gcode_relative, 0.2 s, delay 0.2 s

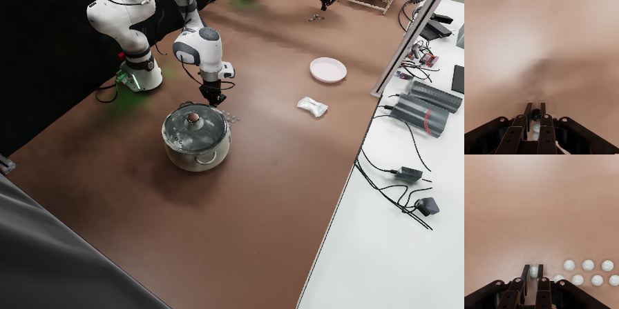R 366 -494 20, -3 0 -100, 100 -4 -3, 15. L 507 567 34, 0 0 -100, 91 -41 0, 15. Camera 857 -1143 855, -28 47 -84, 85 52 0

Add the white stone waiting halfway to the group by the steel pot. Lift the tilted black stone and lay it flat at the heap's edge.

T1 G91 G1 X0.3 Y0.1 Z0.2 A0.0 B-0.2 C0.1 S0.0
T2 G91 G1 X0.6 Y0.5 Z-0.6 A0.0 B0.0 C0.0 S0.2
